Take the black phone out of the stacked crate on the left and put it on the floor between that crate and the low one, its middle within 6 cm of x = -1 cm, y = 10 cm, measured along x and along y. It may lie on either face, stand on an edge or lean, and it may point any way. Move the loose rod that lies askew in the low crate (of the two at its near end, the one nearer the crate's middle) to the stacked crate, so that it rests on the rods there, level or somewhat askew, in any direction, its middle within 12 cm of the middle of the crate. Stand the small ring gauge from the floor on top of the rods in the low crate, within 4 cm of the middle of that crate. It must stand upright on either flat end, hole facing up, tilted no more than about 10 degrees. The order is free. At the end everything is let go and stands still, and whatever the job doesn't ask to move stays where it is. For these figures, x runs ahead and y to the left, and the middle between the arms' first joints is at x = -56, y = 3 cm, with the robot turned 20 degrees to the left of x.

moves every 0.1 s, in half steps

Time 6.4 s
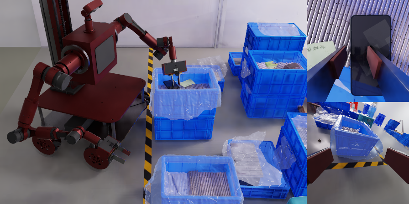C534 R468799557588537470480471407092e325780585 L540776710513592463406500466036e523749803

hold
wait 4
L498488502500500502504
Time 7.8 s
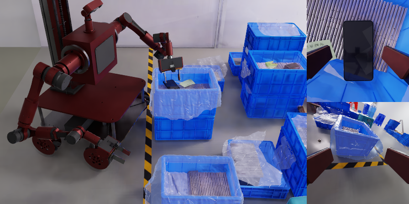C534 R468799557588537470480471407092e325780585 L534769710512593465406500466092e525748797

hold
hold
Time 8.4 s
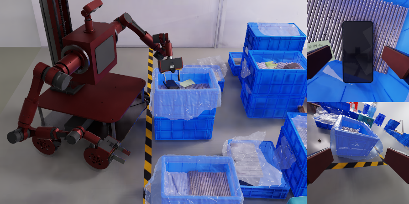C534 R468799557588537470480471407092e325780585 L534771709513592464406500466092e524750797

L498546496
L498538500e474538499
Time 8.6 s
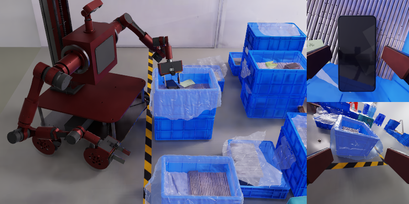C534 R468799557588537470480471407092e325780585 L534776708513592464406500466092e521753798

L498522500e482526495
L498506500
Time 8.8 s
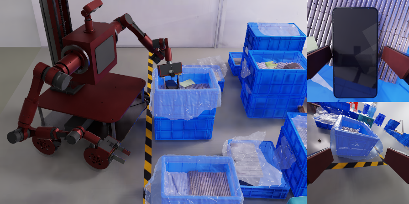C534 R468799557588537470480471407092e325780585 L533778708512593465406499466092e520756797

hold
hold
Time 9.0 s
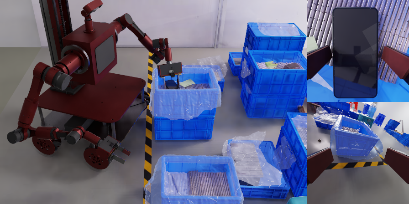C534 R468799557588537470480471407092e325780585 L533778708512593465406499466092e520756797

L500500500500500500460
L500500500500500500460
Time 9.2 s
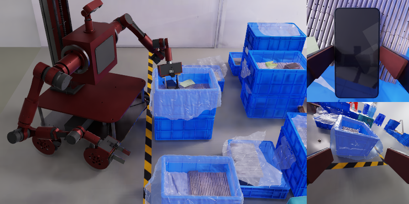C534 R468799557588537470480471407092e325780585 L533778708513593465406500466079e520756797

L500500500500500500460
L500500500500500500460
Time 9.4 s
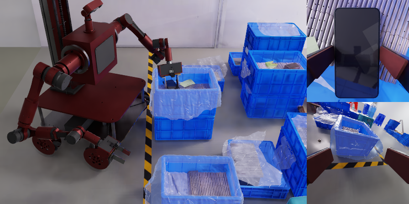C534 R468799557588537470480471407092e325780585 L533778708513593465406500466079e520756797

L500500500500500500460
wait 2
L502478500
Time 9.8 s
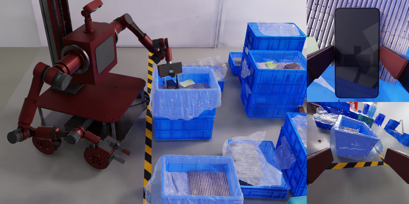C534 R468799557588537470480471407092e325780585 L533778708513593465406500466079e520756797

L502454500
R515492513508494500500 L510426505494504500490
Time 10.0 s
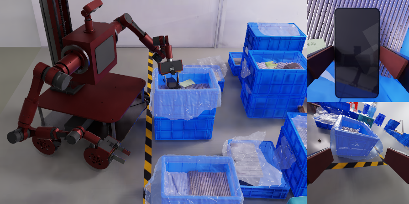C534 R469799557588538471481472406092e326780584 L534772709512593464406499466079e523752796

R533486524516490501500 L516404507490508501490
R554474537524484501500 L513398483492514500490
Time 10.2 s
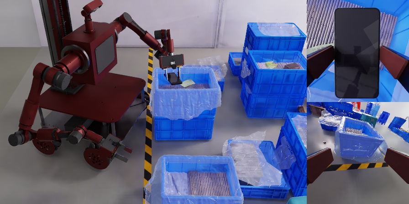C534 R473797561589540478486479403092e330782578 L535761709510591460405498470079e526746795

R568466550530478502500 L506398458494520500490
R575454560532472502500 L494424422500522500490
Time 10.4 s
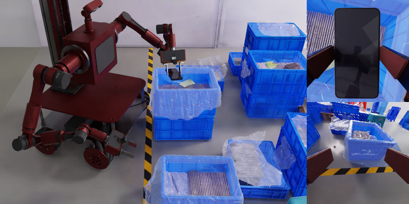C534 R481793567590543492495491401092e339783569 L535751703507591459403497477079e530738789

R579448566534470504500 L483452395504522498490
R572440572530468508500 L470472386504528496490e508462380
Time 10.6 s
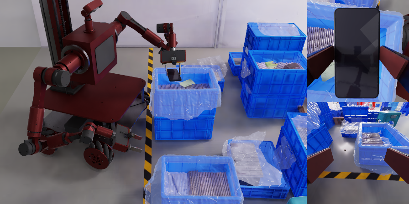C534 R489788575589545508507504400092e351784560 L533747691504591460401498487079e533733777

R564434577525466511500 L466480386504534496490e498470382
R546426578515464515500 L458490386504540498490
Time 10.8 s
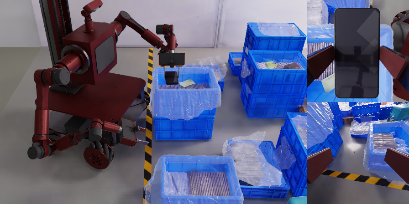C534 R495781584584549524520513403092e366784554 L529746679500592461400500501079e532730765

R530422582505462516500 L452498387502546500490
R508416579491462520500 L448506391502552500490
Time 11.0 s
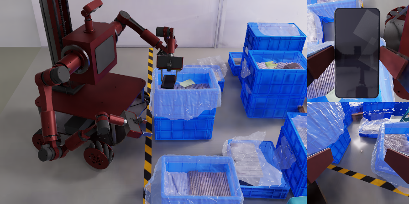C534 R497775591578552533530515406092e378783550 L526746670494592462401500514079e531728757

R488414577481462521500 L443512393500554500490e462492392
R476412573473464519500 L441516395500556500490e452496389
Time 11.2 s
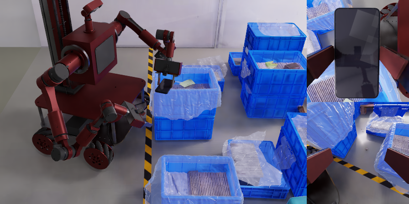C534 R494764601565564541545511411092e403776546 L519748655485593465409500541079e527725743

R468414570469466518500 L439516395500558500490
R471424561471470517500 L447514407500550502490
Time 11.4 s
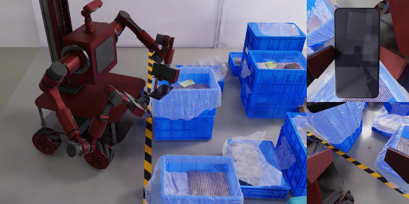C534 R491758607557571541552506415092e418769545 L514750647479593469417500555079e523724735

R475432553475472515500 L454510420500544502490e447472411
R484450539481480511500 L467506442500532500490e452484429
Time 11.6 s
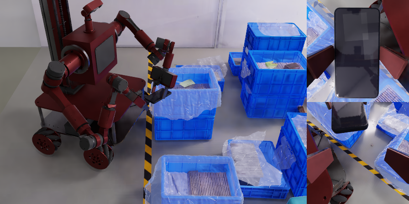C534 R488749614547579538562501422092e436758550 L508751636473593473430500571079e517720724

R491466528488486505500e568464548 L474504461500520500490
R495484514496492502500e532490534 L487502479500510500490
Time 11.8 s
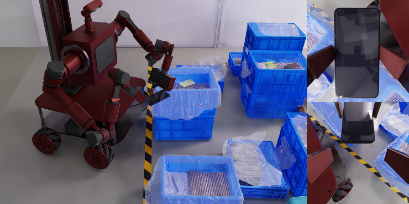C534 R487747616543582537566500425092e442755553 L506752633472593475434500575079e514718720

R498496506 L498500496
hold
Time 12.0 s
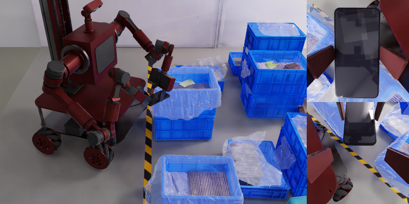C534 R487747616543582538566500425092e443755554 L506752633471593476434499575079e514718719

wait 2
R515506511500502500500
R529516522
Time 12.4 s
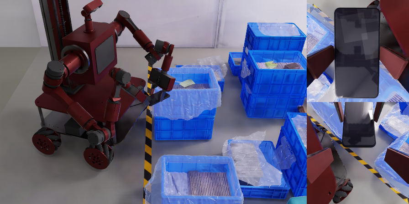C534 R489747618544582537565500424092e443755555 L506752633471593476434499575079e514718719

R538520532498502500500
R544522536e513518553
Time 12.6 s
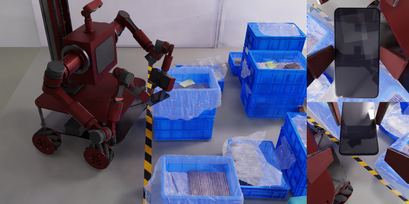C534 R493750621544582536565499424092e444756559 L506752633471593476434499575079e514718719

R537514530e511520553
R525508525
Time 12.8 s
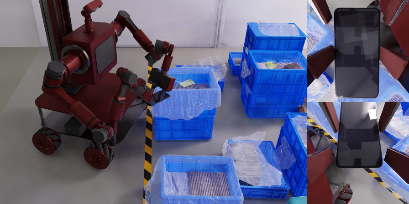C534 R497751624544582537565499424092e446758564 L506752633471593476434499575079e514718719

R511504513500500500460
R502500502500500500460
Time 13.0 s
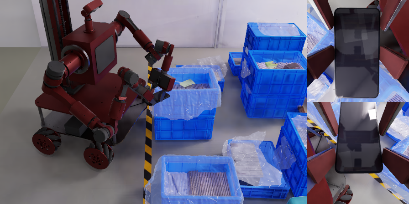C534 R498751625544582537565500424079e446758564 L506752633471593476434499575079e514718719

R500500500500500500460
R500500500500500500460
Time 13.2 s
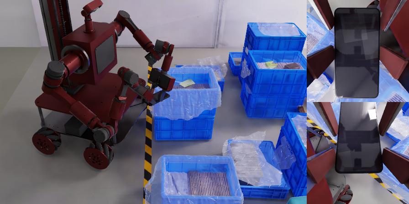C534 R498751625544582537565500424079e446758564 L506752633471593476434499575079e514718719

R500500500500500500460
hold
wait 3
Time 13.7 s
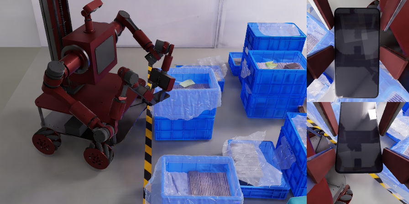C534 R498751625544582537565500424079e446758564 L506752633471593476434499575079e514718719

L500500500500500500514
L500500500500500500514
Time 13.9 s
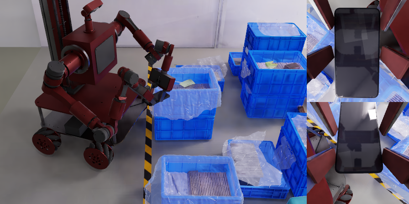C534 R498752625544582536565499424079e446758564 L506752633471593476434499575090e514718719

L500500500500500500507
hold
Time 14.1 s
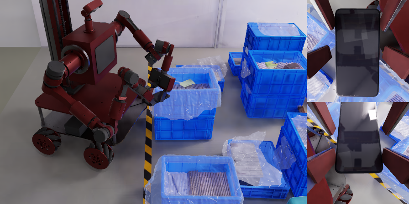C534 R498752625544582536565499424079e446758564 L506752633471593476434499575094e514718719

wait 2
R502522500494506496490 L504478506
R504544498487512489490 L507456514
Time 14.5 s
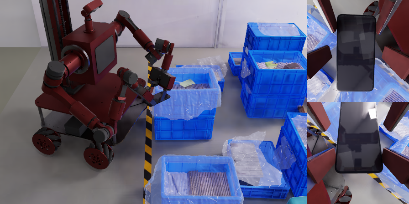C534 R498754625547582532562495422079e444760564 L506749633471593475434500575094e514716720

R506580496485514489490 L524444539500498500500
R510606495485518489490e429572512 L539440562500496500500e521500525
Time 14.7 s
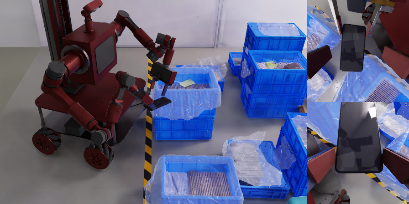C534 R500764625553581524557487419079e439766564 L510742639472593475434500575094e516715722

R513622489492516496490e411578509 L558460583500494500500e524522539
R513628487502514502490 L567480594498492500500
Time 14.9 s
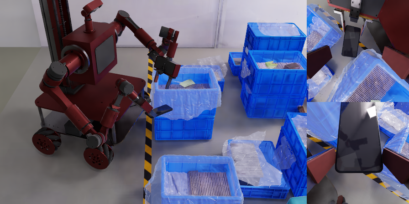C534 R501777624555581520552485416079e429774565 L516737648473593474432501574094e519716727

R515630485506514502490 L571486600500490500500
R515628485508512502490 L571486600500490500500
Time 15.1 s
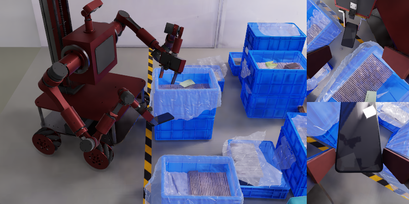C534 R503791623556581520548488413079e419780564 L524736659474593473429501571094e524719734

R513630483506514504490 L571486600500490500500e527518559
R513630485506514504490 L571486600500490500500e521514553
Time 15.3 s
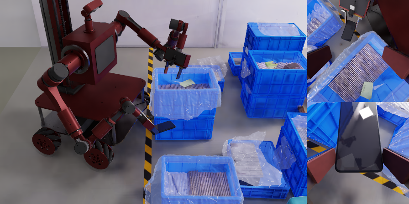C534 R505802621556581519544490411079e412783565 L529735667474592472427501569094e526720740

R513628487508512504490 L569486600500492500500
R515628485506512504490 L569484602500492502500
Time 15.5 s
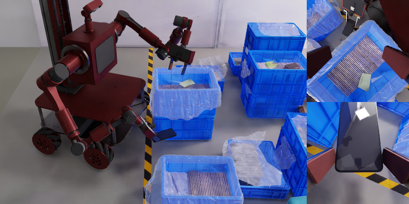C534 R507819619555581518539494408079e404787566 L539733681475592471425500566094e530721748

R515628485506512504490e454524532 L567482602498494504500
R515628487508512504490e462522536 L565482601496494504500
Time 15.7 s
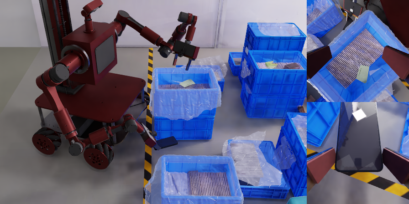C534 R509829617555582517536496407079e401789568 L544732689474592470424500565094e532721754

R511622489506512504490 L563482605494494506500e517500565
R509616490504510502490 L559480607492496506500e515496565
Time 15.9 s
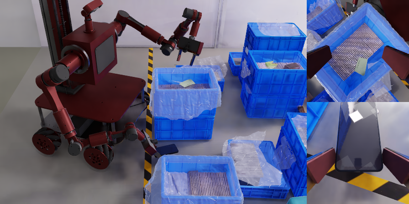C534 R510844616554582517531499405079e398790572 L551730700473591467423500563094e534720762

R506592496504506502490 L555478605490496507500
R500568500 L555478607487496509500
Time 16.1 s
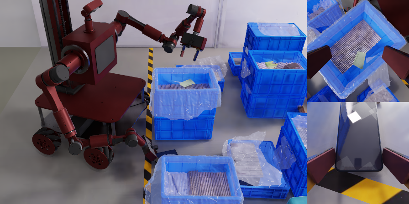C534 R510856615554582516529500404079e397791574 L558727715470588462422501562094e536719772

R500542500 L549480597489498509500
R500526500 L542482584491498510500
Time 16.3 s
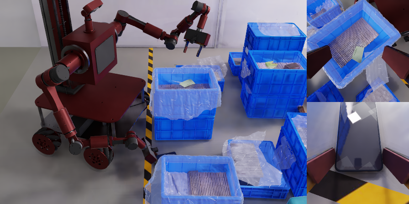C534 R510860615554583516529500404079e397791575 L564725725468585458421500562094e537716779

R500512502 L529486560492498506500
L520490541494498504500
